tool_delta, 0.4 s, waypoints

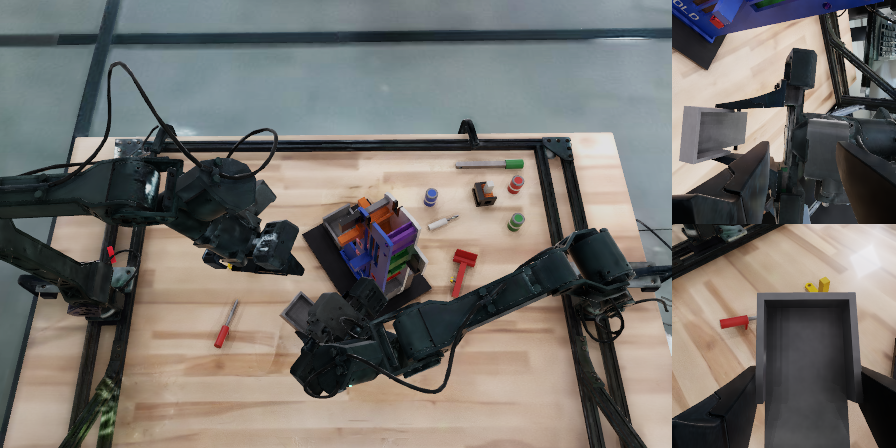R -48 865 236, -65 63 43, 59 6 80, 50. L -75 726 273, 70 69 -19, 63 -72 -28, 35. Camera 1041, -1 90 43, 100 1 0

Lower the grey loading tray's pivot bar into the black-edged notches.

R524510472495516523459 L500500500500500500501
